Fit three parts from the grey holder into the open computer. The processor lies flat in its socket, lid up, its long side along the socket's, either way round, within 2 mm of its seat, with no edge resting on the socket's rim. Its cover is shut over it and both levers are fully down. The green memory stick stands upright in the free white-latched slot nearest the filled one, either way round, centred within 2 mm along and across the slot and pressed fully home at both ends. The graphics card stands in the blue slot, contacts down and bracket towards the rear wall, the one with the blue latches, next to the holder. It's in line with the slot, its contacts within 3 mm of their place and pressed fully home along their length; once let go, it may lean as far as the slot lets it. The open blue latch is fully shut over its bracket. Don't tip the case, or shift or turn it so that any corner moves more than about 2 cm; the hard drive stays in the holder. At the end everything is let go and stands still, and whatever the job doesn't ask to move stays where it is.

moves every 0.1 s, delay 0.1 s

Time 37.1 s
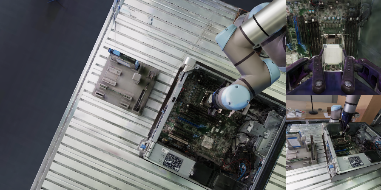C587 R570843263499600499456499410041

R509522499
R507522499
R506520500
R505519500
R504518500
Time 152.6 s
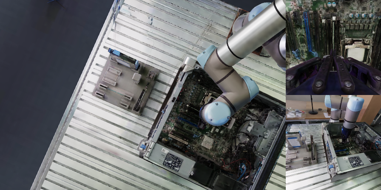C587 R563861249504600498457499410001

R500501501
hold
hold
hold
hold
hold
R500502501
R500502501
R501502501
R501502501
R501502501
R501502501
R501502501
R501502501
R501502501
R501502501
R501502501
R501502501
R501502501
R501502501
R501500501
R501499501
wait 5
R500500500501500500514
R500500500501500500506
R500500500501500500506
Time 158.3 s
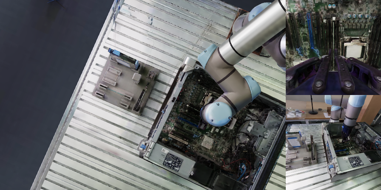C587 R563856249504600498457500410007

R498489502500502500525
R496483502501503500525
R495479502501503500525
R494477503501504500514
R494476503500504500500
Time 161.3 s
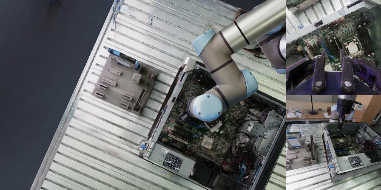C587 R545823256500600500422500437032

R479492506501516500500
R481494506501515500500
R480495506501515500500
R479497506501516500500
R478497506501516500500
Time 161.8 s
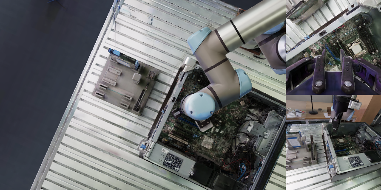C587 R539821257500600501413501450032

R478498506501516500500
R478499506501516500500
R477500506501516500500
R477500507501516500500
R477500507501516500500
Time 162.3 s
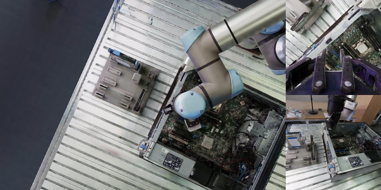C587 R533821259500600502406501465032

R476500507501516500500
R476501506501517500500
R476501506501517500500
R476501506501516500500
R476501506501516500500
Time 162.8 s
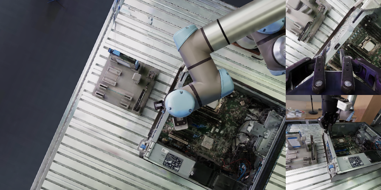C587 R526821261500600503402501482032

R476501507501516500500
R476501507501517500500
R476501507501517500500
R476501507501517500500
R476500506501517500500
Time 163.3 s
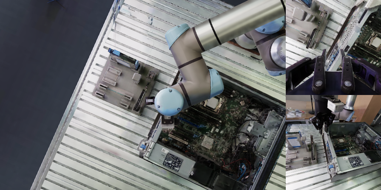C587 R518821263501600504400501501032

R476500506501516500500
R477501506501516500500
R477502506501517500500
R477503507501518500500
R476504507501519500500
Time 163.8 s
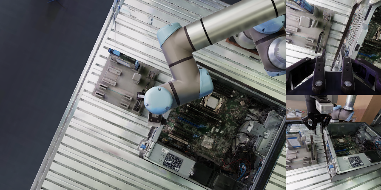C587 R512821264501600505401501516032

R480504506501516500500
R481507506501516500500
R481509506501516500500
R481512506501518500500
R484510504500514500500
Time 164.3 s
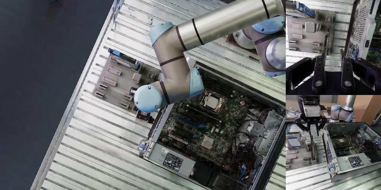C587 R506823266502600506406500533032

R488514504500510500500
R491517503500506500500
R493520503500503500500
R494523503
R495525503
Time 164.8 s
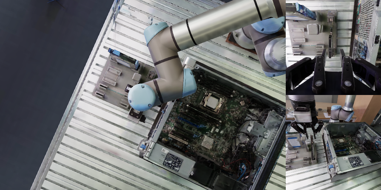C587 R502827267503600506409500541032

R495526503
R495526503
R496524503
R497522502
R498521502
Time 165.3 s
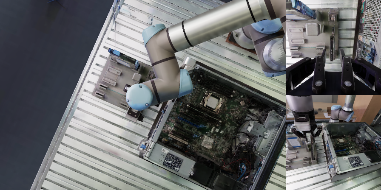C587 R501834267503600506409500541032

R499520502
R500518502
R501517502
R501516502
R501515502
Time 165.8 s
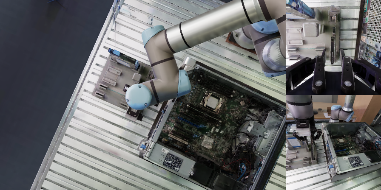C587 R500839267503600506409500541032

R501513501
R501512501
R501511501
R501510501
R501509501
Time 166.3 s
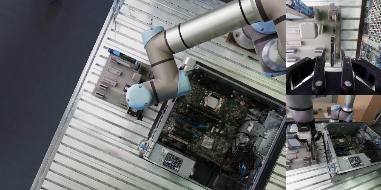C587 R501842267503600506409500541032

R501509501
R501508501
R501508501
R501507501
R501507501
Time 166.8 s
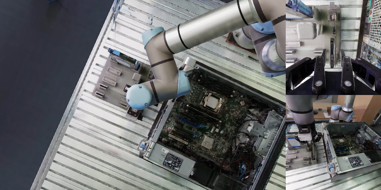C587 R501844267503600506409500541032

R501506501
R500506502
R500506502
R500506502
R501506501
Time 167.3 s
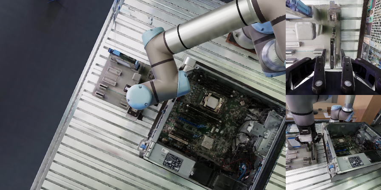C587 R501845268503600506409500541032

R501506501
R501506501
R501506501
R501505501
R501504501
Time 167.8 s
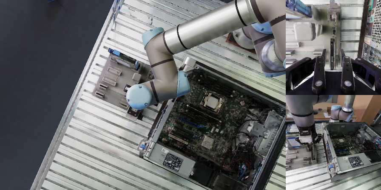C587 R501846268503600506409500541032

R501503501
R501502501
R501502501
hold
hold
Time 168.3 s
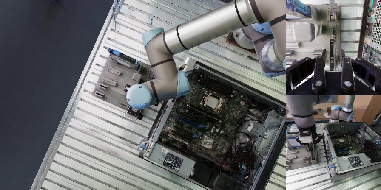C587 R501847268503600506409500541032

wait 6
R499503500
R499506500
R499509500
R500511500
R500509500
R500509501
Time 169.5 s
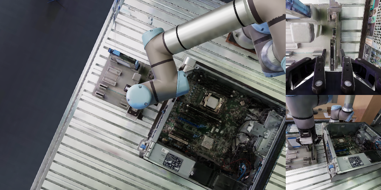C587 R501849268503600506409500541032

R500508500
R500508501
R500508500
R500508500
R501508500
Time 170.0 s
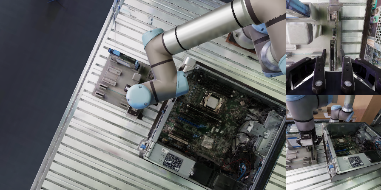C587 R501852268503600506409500541032

R501506500
R501506500
R500505500
R500505500
R500505500
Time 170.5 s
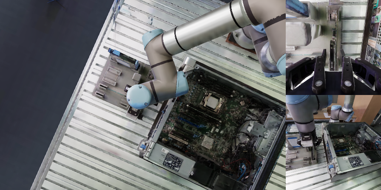C587 R501853268503600506409500541032

R500505500
R500505500
R500505500
R500505500
R501505500
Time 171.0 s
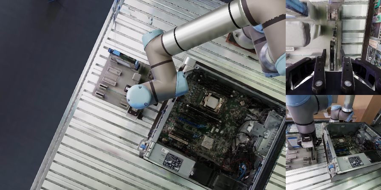C587 R501854268503600506409500541032

R501504500
R501504500
R500504500
R500503500
R500502500
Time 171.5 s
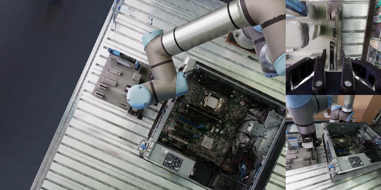C587 R501856268503600506409500541032

hold
hold
hold
R500501500500501500468
R500500500500501500468
R500500500500501500468
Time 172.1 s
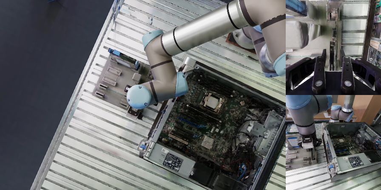C587 R501856268503600506409500542032

hold
R500500500500500500479
R500500500500500500484
R500500500500500500484
R500500500500500500484
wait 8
R500496500
R500492500
R500486500
R500480500
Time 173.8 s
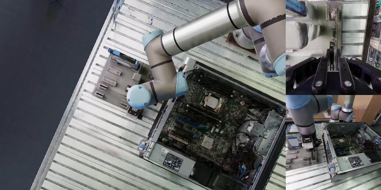C587 R501856268503600506409501542016

R499481500
R499480500
R499478500
R499476500
R499475500
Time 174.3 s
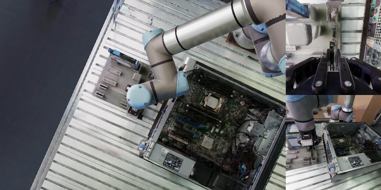C587 R501850268503600506409501542016

R499474499
R499473499
R499473499
R499472499
R499478499
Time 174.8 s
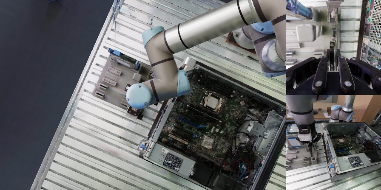C587 R501843268503600506409501542016

R499478499
R499477499
R499476499
R499474499
R499473499
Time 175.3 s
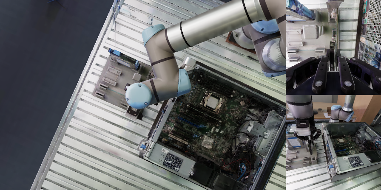C587 R501837268503600506409501542016

R499473499
R499472499
R500472500
R500478500
R500478499
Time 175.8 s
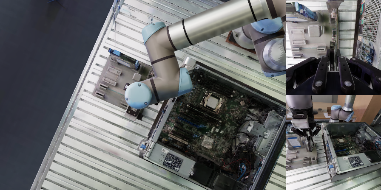C587 R501829268503600506409501542016

R500478499
R500476499
R500474499
R500473499
R500473498
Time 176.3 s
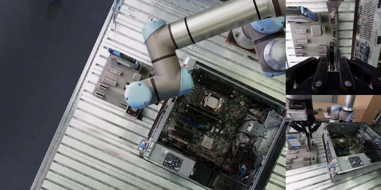C587 R501823268503600506409501542016

R501472498
R501472498
R501478499
R503479497500498501490
R506480495499495501490
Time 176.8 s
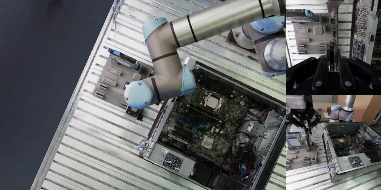C587 R501816268503600506409501542016

R509479494499493501490
R511478493499492501490
R511479492499492500490
R513482491500489500490
R515485489499485500490
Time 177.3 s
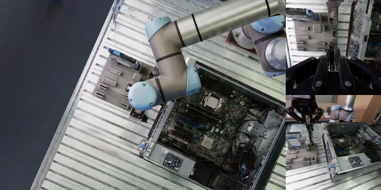C587 R504811266503600505407501536016

R517488489499482500490
R518491488499480500490
R520493487499480500490
R521496487499480500490
R519497488500482500490
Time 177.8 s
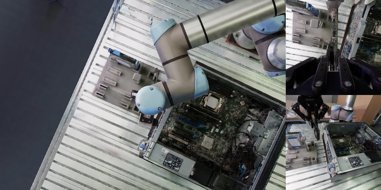C587 R509808263502600505402501517016

R520498488500483500490
R520498488500483500490
R520498488499482500490
R519498488499483500490
R519499488499483500490
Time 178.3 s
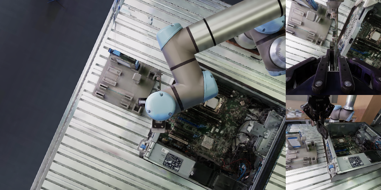C587 R515808259501600505400501499016

R520499487499482500490
R520499487499482500490
R519499488499483500490
R519499488499483500490
R520499488499483500490
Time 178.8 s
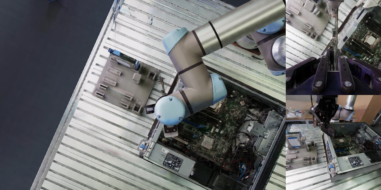C587 R521808256501600504402502481016

R520499487499482500490
R519498488500483500490
R519498488500483500490
R520498488500483499490
R521499488499482499490
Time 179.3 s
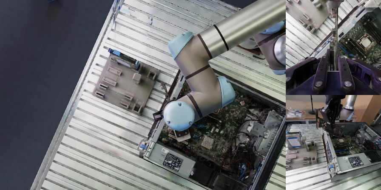C587 R526808252500600504407502464016

R520499488499483499490
R520499488499483500490
R520499488499483500490
R521499487499482500490
R519499488499483500490
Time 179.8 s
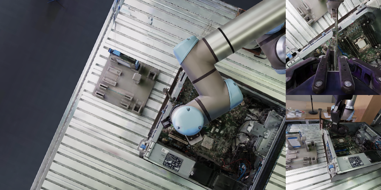C587 R532808249501600503415502448016

R520499488499483500490
R520499488499483500490
R521499487499482500490
R519499488499483500490
R519500488499482500490
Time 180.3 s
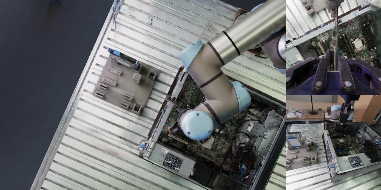C587 R538808245501600503425502433016

R520500488499481500490
R520501487499480500490
R517501489500484500490
R517503489500482500490
R517506490499481499490
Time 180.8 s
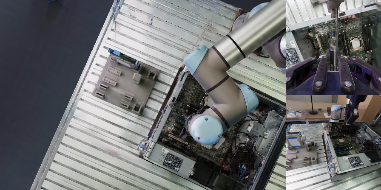C587 R544808242500600502439502421016

R516507490499480499490
R514511491499484500490
R512515492499488500490
R510518494500492500490
R509520494500495500490
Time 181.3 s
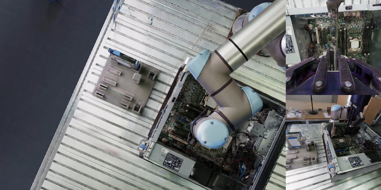C587 R548811239501600502453502412016

R508522495500497500490
R508523495
R508522495500498500490
R506522496
R504522497
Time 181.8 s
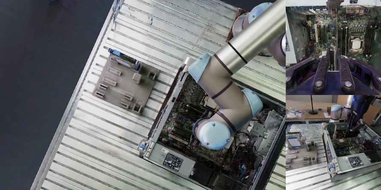C587 R550818238501600502456502410016

R502523498
R501524499
R501525500
R501525500
R501525500
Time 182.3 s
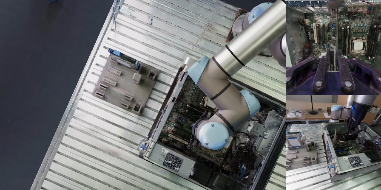C587 R550825238501600502456502410016

R500525500
R500519499
R500519499
R500520500
R500521500
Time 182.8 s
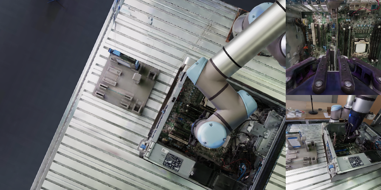C587 R550832238501600502456502410016

R500522500
R500522500
R500520500
R500519500
R500517500
